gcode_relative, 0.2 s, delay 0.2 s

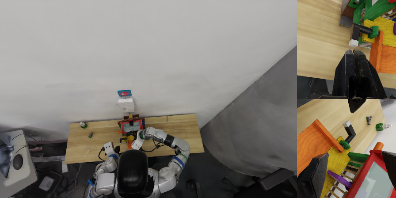R 237 53 202, -1 73 -69, 43 62 65, 64. L 189 127 168, 64 -10 -76, 22 -93 31, 0. Camera 30 -40 1205, 43 -2 -90, -1 -100 2

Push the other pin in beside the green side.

T1 G91 G1 X0.0 Y0.0 Z0.0 A0.0 B0.0 C0.0 S64.4
T2 G91 G1 X2.8 Y1.5 Z-2.0 A-2.4 B0.2 C1.0 S0.0
